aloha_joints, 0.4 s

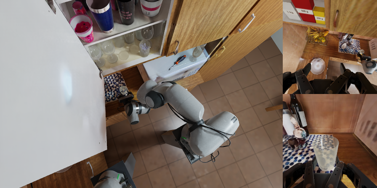R joints 10 97 24 -82 -155 108 155, 573 -53 70, 89 -14 -43, -15 -99 1, 58. L joints 13 -51 24 -154 4 130 29, 345 515 757, 49 -1 -87, 2 -100 2, 89. Camera 156 -5 1497, 22 -12 -97, -48 -88 0
[0.225, -0.895, 0.419, -2.696, 0.065, 2.275, 0.504, 1.00, 0.169, 1.697, 0.421, -1.433, -2.713, 1.881, 2.705, 0.65]

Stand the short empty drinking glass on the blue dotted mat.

[0.225, -0.895, 0.419, -2.696, 0.065, 2.275, 0.504, 1.00, 0.402, 1.754, 0.223, -1.236, -2.517, 2.028, 2.833, 0.20]
